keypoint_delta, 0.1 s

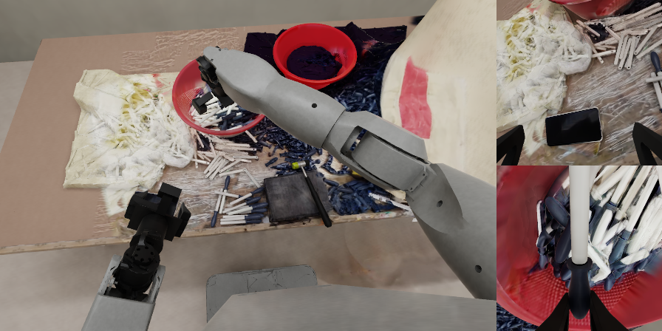R -62 639 518, 9 96 26, -57 -16 80, 17. L -214 603 172, -8 63 77, 88 41 -24, 89. Base. Head -6 66. Camera 841, 0 91 41, 100 0 0

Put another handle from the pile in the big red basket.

R496514524492498509511502488 L500500500496498501504502499 B500500500
